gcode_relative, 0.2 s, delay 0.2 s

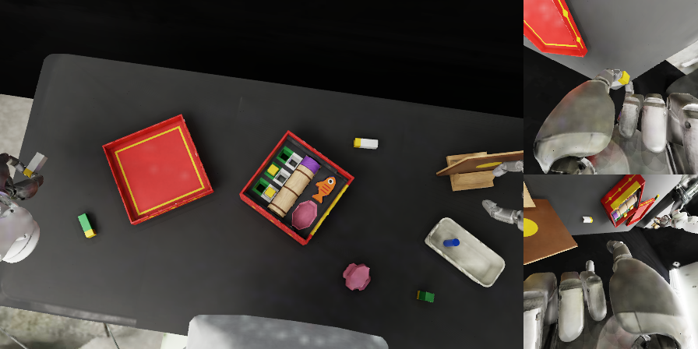R 454 -332 238, 15 62 -77, -97 23 0, 47, tips -54 -66 198, -50 -123 198, -26 -77 96, -8 -80 90, 10 -87 79. L 347 541 119, 25 -6 -97, 27 96 1, 15, tips -44 83 191, -43 107 191, -25 79 99, -6 81 93, 14 87 84. Camera 257 46 1030, 19 3 -98, 18 -98 0

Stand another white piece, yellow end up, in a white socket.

T1 G91 G1 X0.0 Y0.0 Z0.0 A0.0 B0.0 C0.0 S48.5
T2 G91 G1 X-0.3 Y-0.6 Z0.4 A0.0 B0.0 C0.0 S0.0
